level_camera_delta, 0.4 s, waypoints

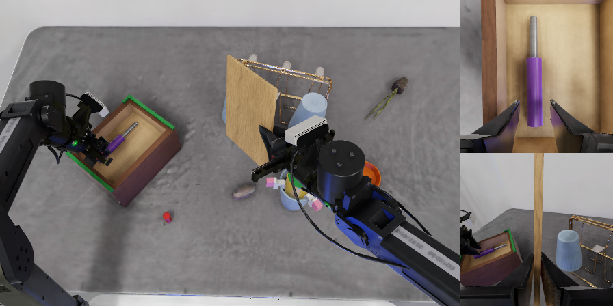R 49 591 335, -58 26 78, 82 24 53, 6. L -315 763 392, 22 94 26, 77 0 -63, 34. Camera 864, -2 90 44, 100 3 0

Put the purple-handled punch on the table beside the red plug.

R500500500500500500494 L504516504500500500501
